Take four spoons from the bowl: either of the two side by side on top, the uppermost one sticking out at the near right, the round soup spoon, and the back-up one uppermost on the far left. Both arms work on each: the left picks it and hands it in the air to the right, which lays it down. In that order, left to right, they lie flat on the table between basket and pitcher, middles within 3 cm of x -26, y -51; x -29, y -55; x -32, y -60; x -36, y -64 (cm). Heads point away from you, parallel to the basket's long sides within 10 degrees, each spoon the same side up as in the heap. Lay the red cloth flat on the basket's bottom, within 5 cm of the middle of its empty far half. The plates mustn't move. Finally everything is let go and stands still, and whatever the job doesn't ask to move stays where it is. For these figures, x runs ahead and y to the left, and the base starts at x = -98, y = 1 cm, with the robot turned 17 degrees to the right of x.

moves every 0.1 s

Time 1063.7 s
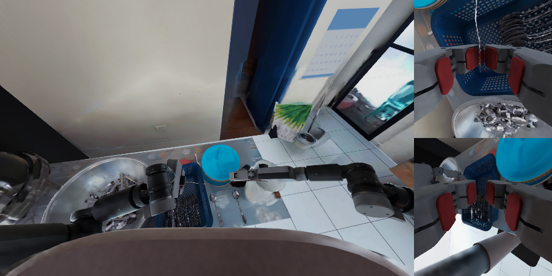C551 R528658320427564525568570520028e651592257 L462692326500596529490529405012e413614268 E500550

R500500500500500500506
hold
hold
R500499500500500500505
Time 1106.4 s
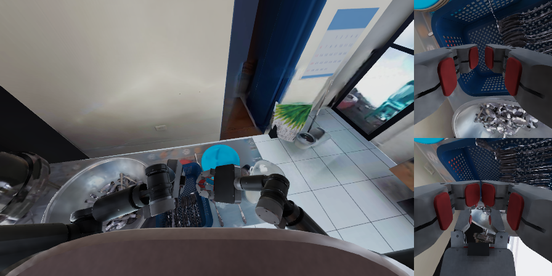C551 R486679320439574528491529405004e581623243 L462692326501596529490529405021e413614268 E500550

hold
R500499500500500500505 L500499500500500500505
R500499500500500500505 L500498499500500500507
L500492498
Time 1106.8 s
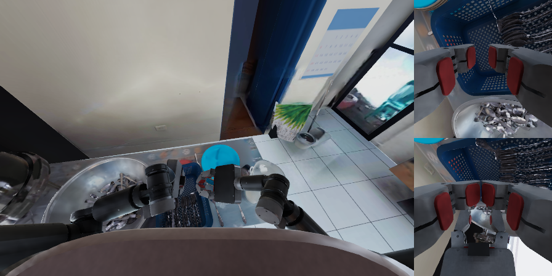C551 R486679320439574528492529405004e581623243 L461691325500596529490529405027e414614267 E500550

R500500500500500500505 L500487497e515503487
R500500500500500500506 L501483495e519504484
R500500500500500500505 L502482491499500499507
R500500500500500500506 L502481494
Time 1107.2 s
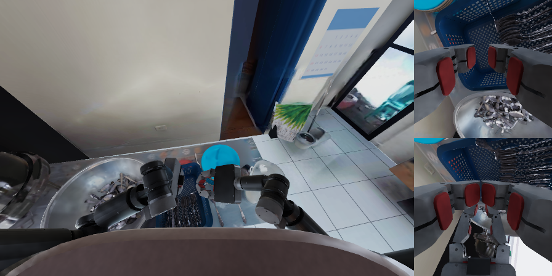C551 R486679320439574528492529405004e581623243 L461685323500596529490528405029e418615264 E500550

R500499500500500500506 L501480494
L502487497500500500507e511498496
R500500500500500500505 L502496499e508500495
R501500500500500500505
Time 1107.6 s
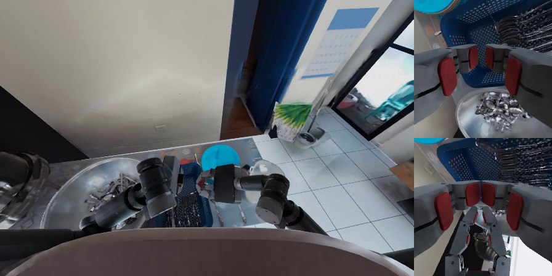C551 R486679320439574528492529405004e581623243 L462680322500596529490529405026e422614263 E500550

R500500500500500500506 L500500500500500500506
R500500500500500500506
hold
R500500500500500500507
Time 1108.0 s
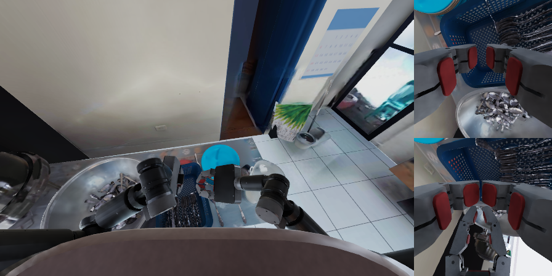C551 R486679320439574528492529405005e581623243 L462680322500596529490529405027e422614263 E500550

L500499500500500500506
R500500500500500500505
R500499500500500500506
R500499500500500500506 L500500500500500500506
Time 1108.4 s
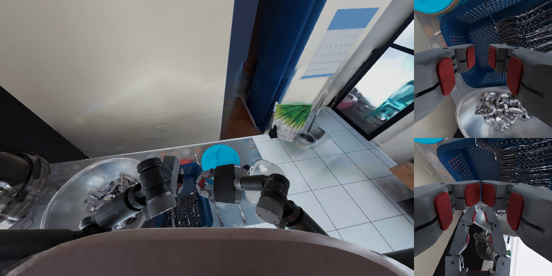C551 R486679320439574528492529405004e581623243 L462680322500596529490529405031e422614263 E500550

R500500500500500500505
R500500500500500500505
hold
L500500500500500500507
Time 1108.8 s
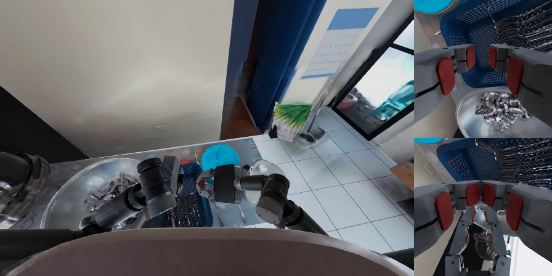C551 R486679320439574528492529405005e581623243 L462680322500596529490529405030e422614263 E500550

R500500500500500500505
R500500500500500500505
R500499500500500500505 L500500500500500500508
R500500500500500500506
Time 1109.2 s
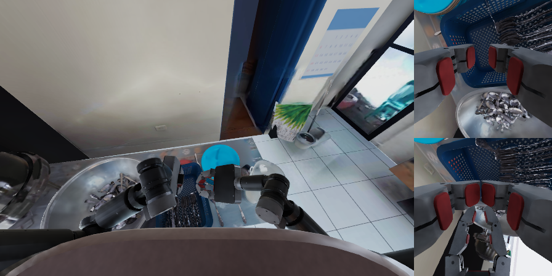C551 R486679320439574528492529405004e581623244 L462680322500596529490529405027e422614263 E500550

R500500500500500500505
R500499500500500500505 L500499500500500500506
L500500500500500500505
hold
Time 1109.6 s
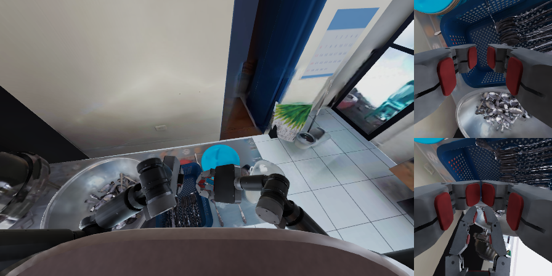C551 R486679320439574528492529405005e581623244 L462680322500596529490529405025e422614263 E500550

R500500500500500500505
R500500500500500500505 L500499500500500500506
R500499500500500500505
R501500500500500500506
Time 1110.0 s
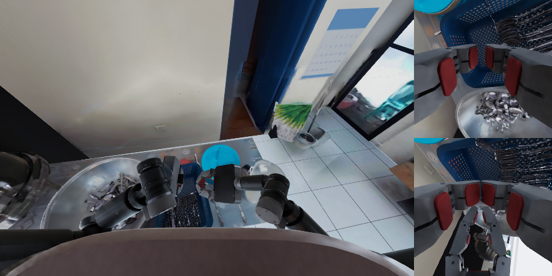C551 R486679320439574528492529405005e581623244 L462680322500596529490529405026e422614263 E500550

R500500500500500500505 L500500500500500500507
hold
R500500500500501500507
R500500500500500500507 L500500500500500500505
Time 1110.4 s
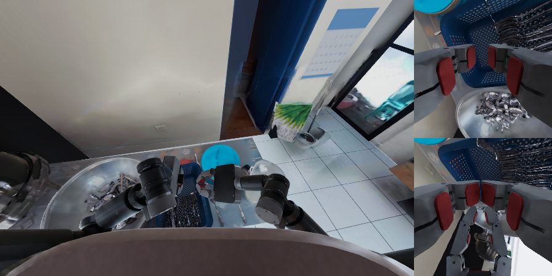C551 R486679320439574528491529405005e581623243 L462680322500596529490529405030e422614263 E500550

R500500500
R501499501500500500506
hold
R500500500500500500506 L500500500500500500508
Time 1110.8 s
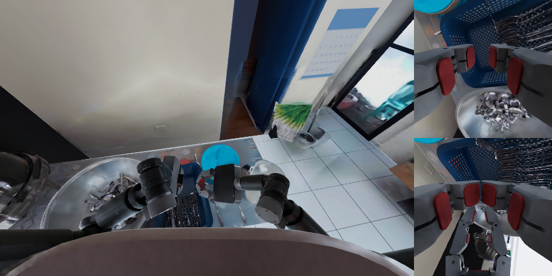C551 R486679320439574528492529405002e581623244 L462680322500596529490529405031e422614263 E500550

R500500500500500500506
R500500500500500500505
R500500500500500500507 L500499500500500500505
L500499500500500500505
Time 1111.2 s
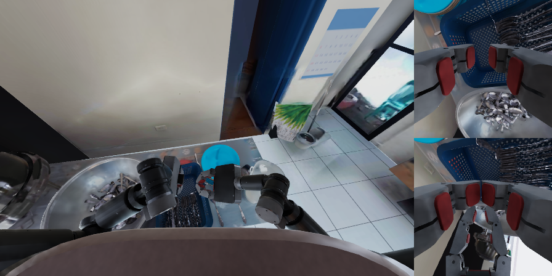C551 R486678320439574528492529405005e581623244 L462680322500596529490529405029e422614263 E500550

R500499500500500500506
R500499500500500500505
L500500500500500500507
R500500500500500500506
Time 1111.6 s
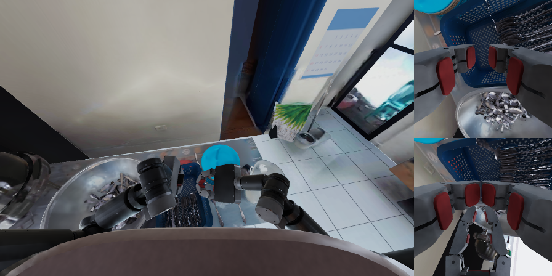C551 R486679320439574528492529405004e581623244 L462680322500596529490529405026e422614263 E500550

R500500500500500500505
R500500500500500500505 L500499500500500500506
R500500500500500500505 L500500500500500500505
R500499500500500500506
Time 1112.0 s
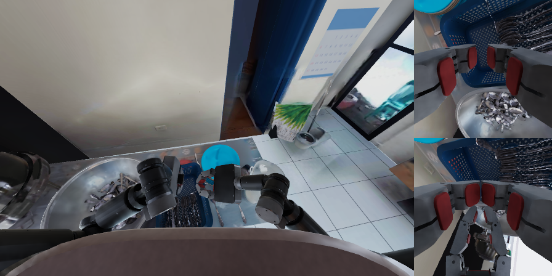C551 R486679320439574528492529405004e581623244 L462680322500596529490529405024e422614263 E500550

R500500500500500500506
L501500500500500500506
R500500500500500500507
R500499500500500500506
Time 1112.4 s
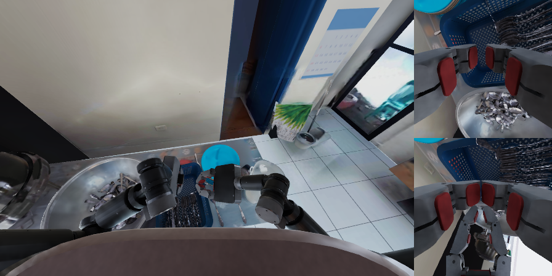C551 R486678320439574528492529405005e581623244 L462680322500596529490529405027e422614263 E500550

R500499500500500500505 L500499500500500500506
R500500500500500500506
hold
R500500500500500500506
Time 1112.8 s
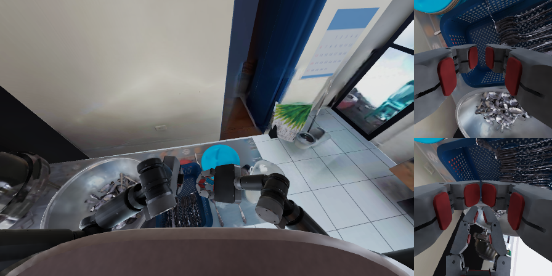C551 R486679320439574528492529405003e581623244 L462680322500596529490529405022e422614263 E500550

R500499500500500500506 L500500500500500500508
R500500500500500500505
R500500500500500500507
L500500500500500500506
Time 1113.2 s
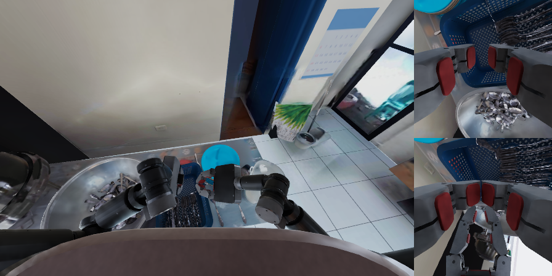C551 R486678320439574528492529405006e581623244 L462680322500596529490529405030e422614263 E500550

R500499500500500500505
R500500500500500500505
hold
R500499500500501500505 L500500500500500500508
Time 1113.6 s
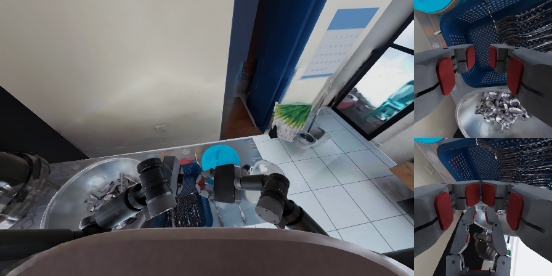C551 R486679320439574528491529405005e581623244 L462680322500596529490529405031e422614263 E500550

R501500500500500500505
R500500500500500500505
R500500500500500500507 L500499500500500500506
R500500500500500500505
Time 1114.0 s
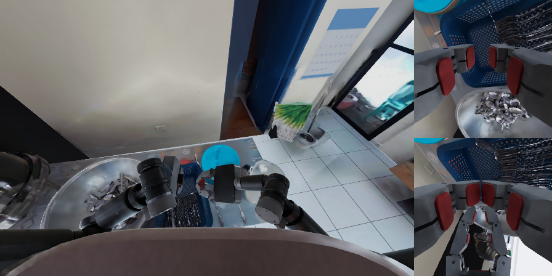C551 R486679320439574528491529405005e581623244 L462680322500596529490529405028e422614263 E500550

R501500500500500500505
hold
R500500500500500500505 L500500500500500500507
R500499500500500500506
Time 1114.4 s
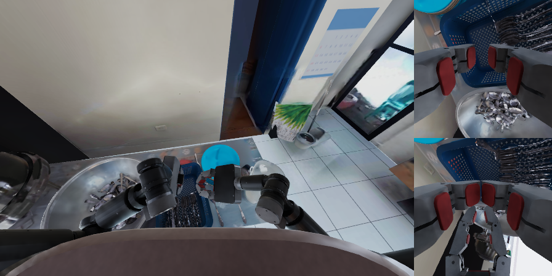C551 R486679320439574528492529405005e581623244 L462680322500596529490529405025e422614263 E500550

hold
L500500500500500500506
R500500500500500500506
hold
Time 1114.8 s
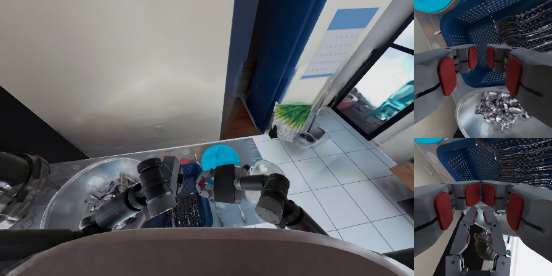C551 R486679320439574528492529405004e581623244 L462680322500596529490529405024e422614263 E500550

R500500500500500500505 L500500500500500500505
R500499501500500500505 L500499500500500500505
hold
R500500500500500500506
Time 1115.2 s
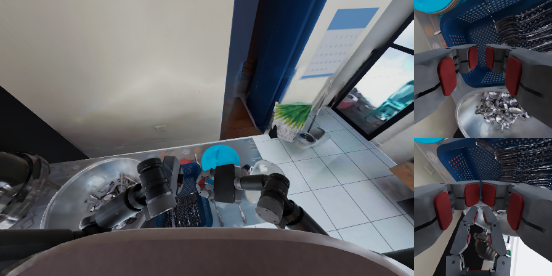C551 R486679320439574528492529405003e581623244 L462680322500596529490529405022e422614263 E500550

R500500500500500500507 L500500500500500500508
hold
R500500500500500500505
R500500500500500500506 L500500500500500500506
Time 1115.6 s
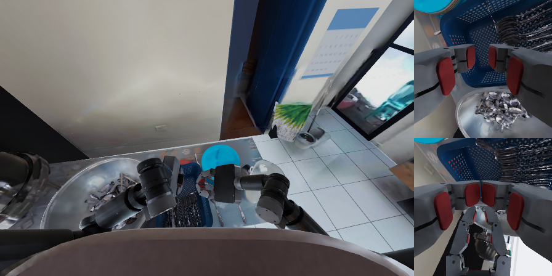C551 R486679320439574528492529405004e581623244 L462680322500596529490529405031e422614263 E500550

R500500500500500500505
hold
R500500500500500500505 L500500500500500500505
R500499500500500500506 L500500500500500500506
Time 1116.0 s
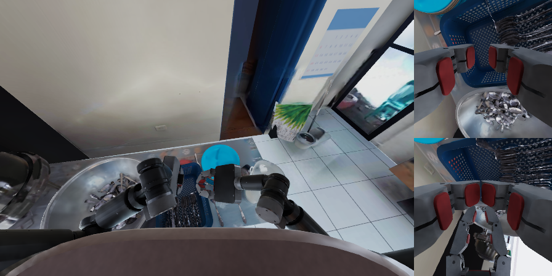C551 R486679320439574528492529405004e581623244 L462680322500596529490529405030e422614263 E500550

R500500500500500500505
R500500500500500500506
R500499500500500500505 L500499500500500500508
hold
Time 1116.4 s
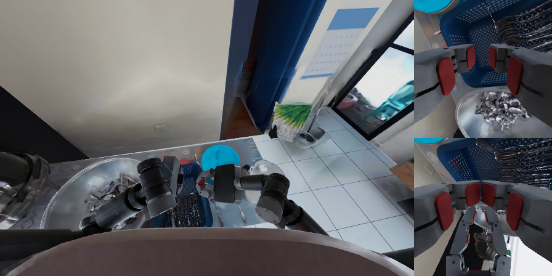C551 R486679320439574528492529405006e581623244 L462680322500596529490529405031e422614263 E500550

R500500500500500500506
L500500500500500500505
R501500500500500500506 L501500500500500500505
R500500500500500500506
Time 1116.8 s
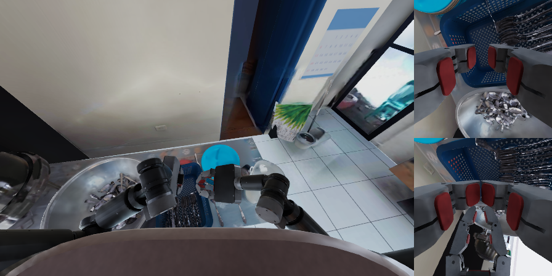C551 R486679320439574527492529405005e581623244 L462680322500596529490529405025e422614263 E500550

hold
R500500500500500500507 L500500500500500500507
hold
R500499500500501500505
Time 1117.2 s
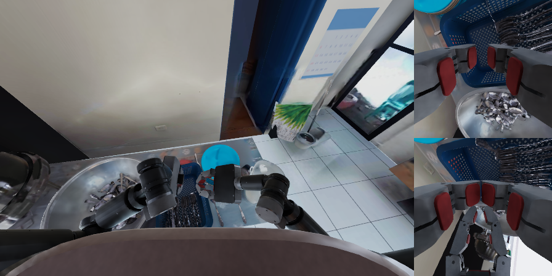C551 R486679320439574528491529405005e581623244 L462680322500596529490529405024e422614263 E500550

R500500500500501500505
R500500500500500500505 L500499500500500500507
R501500500500500500506
R500499500500500500505
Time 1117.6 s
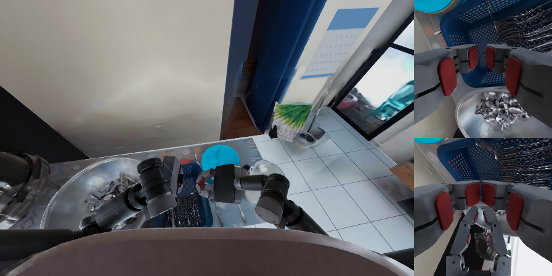C551 R486679320439574528491529405004e581623244 L462680322500596529490529405025e422614263 E500550

R500500500500500500506 L500500500500500500506
R501500500500500500507
hold
R500500500500500500505 B501504504
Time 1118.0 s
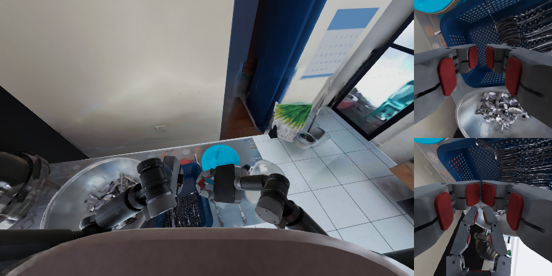C551 R486679320439574528491529405005e581623244 L462680322500596529490529405027e422614263 E500550

L500500500500500500507 B501509509
R500500500500500500505 B501514512
R500499500500500500506 B500517513
R500499500500500500505 L500500500500500500505 B500519515
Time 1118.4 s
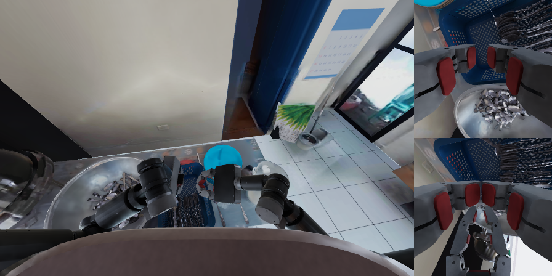C550 R486678319439574528491529405004e580623243 L462679322500596529490529405029e422614263 E500550

R500500500500500500505 L500500500500500500505 B500519516
R500500500500500500505 B500519516
B500520516
L500500500500500500508 B500520516
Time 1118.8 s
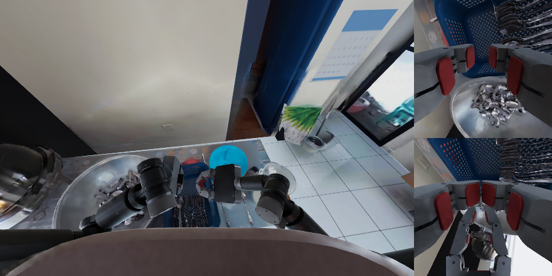C551 R490673320438574527493529404005e586618246 L466674323500596529492529405031e427609263 E500550

R500500500500500500505 B500520516
R500500500500500500505 B500519516
R500500500500500500505 L500499500500500500507 B500519516
R500499500500500500505 B500519516
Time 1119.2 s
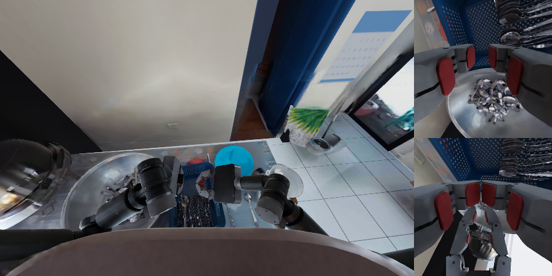C551 R487678320439574527492529405005e582623245 L463679323500596529491529405027e423614263 E500550

B500519516
B500520516
L500500500500500500505 B500520516
B500520516
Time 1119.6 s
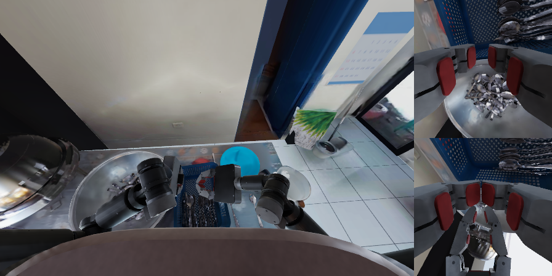C550 R484677320439574527492529404006e579622245 L460678323500596529491529405025e420613263 E500550

B500519516
L500500500500500500507 B500519516
B500519516
B500519516
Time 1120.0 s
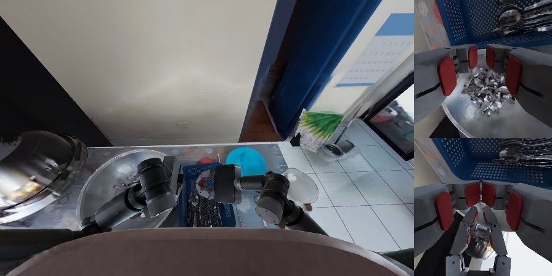C550 R489679320439574528491529405006e583624244 L464680322500596529490529405025e424615263 E500550

L499500500500500500505 B500519516
L500500500500500500505 B500519516
B501520516
B501520516
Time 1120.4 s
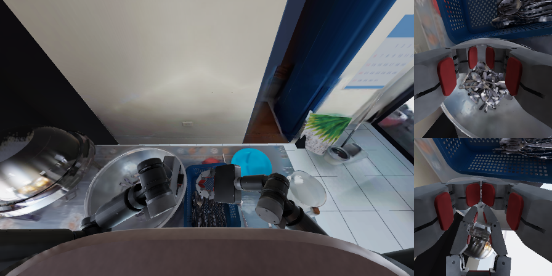C551 R489677321439574528491529405006e583621245 L464678323500596529490529405027e424612264 E500550

L500499500500500500507 B501520516
B500520516
B500519516
L500500500500500500506 B500519516
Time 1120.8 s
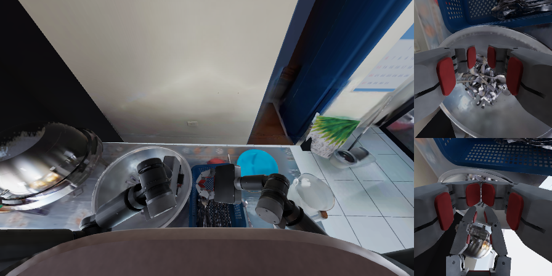C550 R486674320439574528491529405006e581619244 L462675323500596529490529405029e422610264 E500550

L500500500500500500505 B500519516
B500519516
B500519516
L499500500500500500507 B500519516
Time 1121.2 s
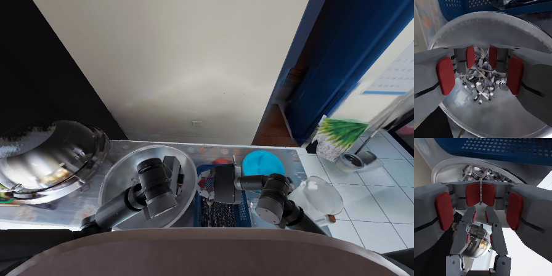C550 R491680320439574528490529405006e584625243 L466681323500596529489529405032e425616264 E500550

B501519516
L500500500 B501520516
L500500500500500500506 B501520516
B500520516
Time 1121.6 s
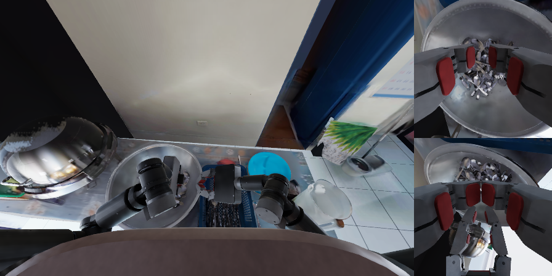C551 R488676320439574528491529405006e583621244 L464677323500596529490529405027e424612263 E500550

B500520516
L500500500500500500505 B500519516
L500499500500500500506 B500519516
B500519516
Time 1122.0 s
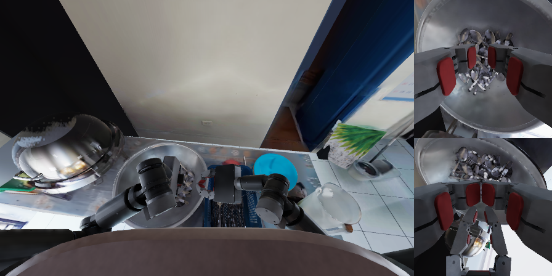C551 R488677319439574528491529405006e582622242 L463678321500596529490529405027e423613262 E500550

B500519516
L500500500500500500507 B501519516
B501519516
B501514511
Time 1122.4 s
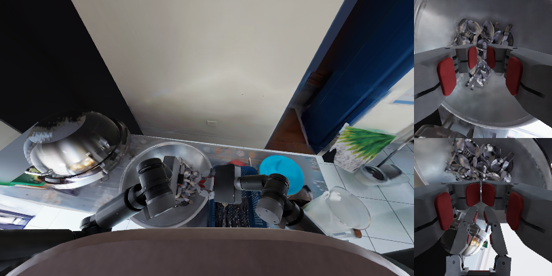C550 R487678320439574528490529405006e581623243 L462679323500596529489529405024e422614264 E500550

B501510507
L500500501500501500506 B500505504
hold
hold
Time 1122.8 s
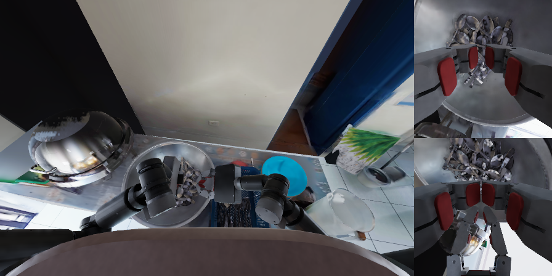C550 R488682318439574528491529405006e582627241 L463683320500596529489529405026e423618261 E500550

L500499500500500500507
hold
hold
hold
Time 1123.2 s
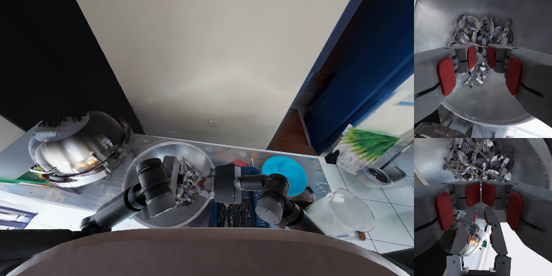C550 R488682318439574528491529405006e582627241 L463683320500596529489529405029e423618261 E500550

L500500500500500500506
hold
hold
L500500500500500500508
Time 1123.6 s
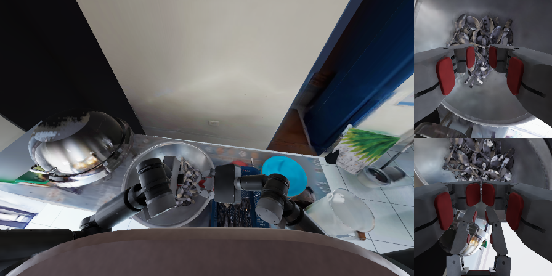C550 R488682318439574528491529405006e582627241 L463683320500596529489529405032e423618261 E500550

hold
hold
L500500500500500500505
hold
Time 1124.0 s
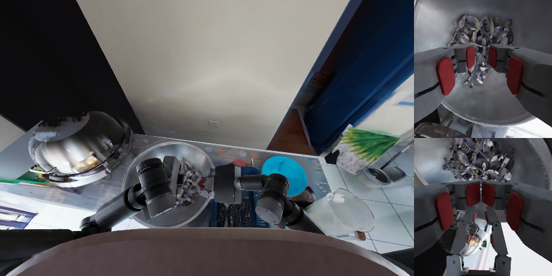C550 R488682318439574528491529405006e582627241 L463683320500596529489529405030e423618261 E500550

hold
hold
L500500500500500500508
hold
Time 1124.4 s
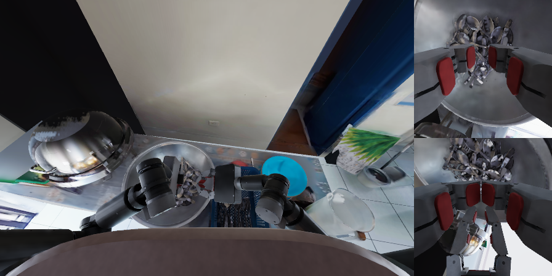C550 R488682318439574528491529405006e582627241 L463683320500596529489529405030e423618261 E500550

hold
L500499500500500500505
L500499500500500500505
hold
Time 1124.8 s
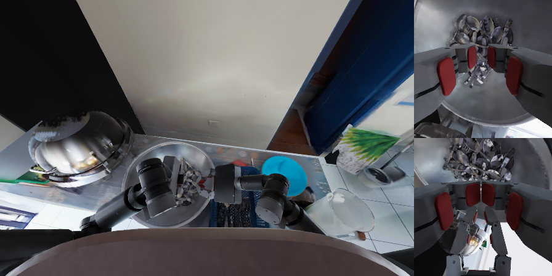C550 R488682318439574528491529405006e582627241 L463683320500596529489529405024e423618261 E500550

hold
L500500500500500500507
hold
hold
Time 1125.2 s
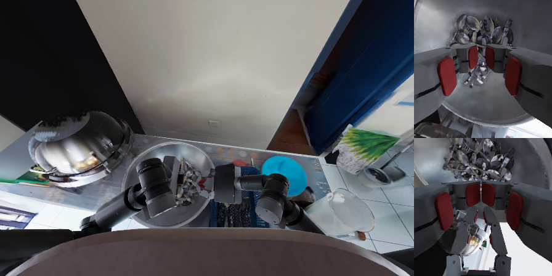C550 R488682318439574528491529405006e582627241 L463683320500596529489529405022e423618261 E500550

L500500500500500500505
hold
hold
hold
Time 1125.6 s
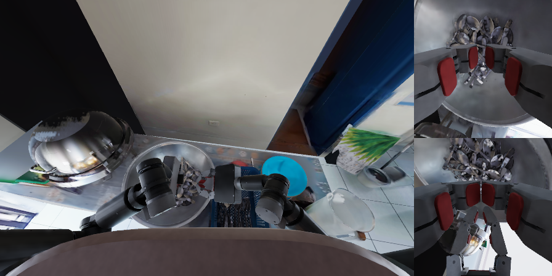C550 R488682318439574528491529405006e582627241 L463683320500596529489529405021e423618261 E500550

L500499500500500500507
hold
hold
hold
